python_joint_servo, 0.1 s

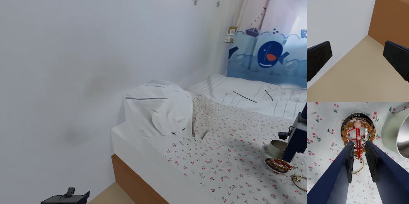R joints -30 47 76 -68 40 124 -53, 545 -546 95, 0 -1 -100, 72 -70 1, 17. L joints -78 -89 104 -102 18 45 -21, 572 388 -200, 73 1 -68, 1 -100 -1, 86. Torso joints 138. Base. Camera 107 -1 561, 90 0 -44, 0 -100 0
right.servo_j([-0.522, 0.813, 1.334, -1.181, 0.701, 2.171, -0.929])
right.gripper.move(0.017)
left.servo_j([-1.357, -1.551, 1.819, -1.778, 0.313, 0.779, -0.372])
left.gripper.move(0.086)
torso.move(0.138)
base.move(0.000, 0.000, 0.000)

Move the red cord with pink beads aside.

right.servo_j([-0.536, 0.814, 1.336, -1.186, 0.703, 2.162, -0.924])
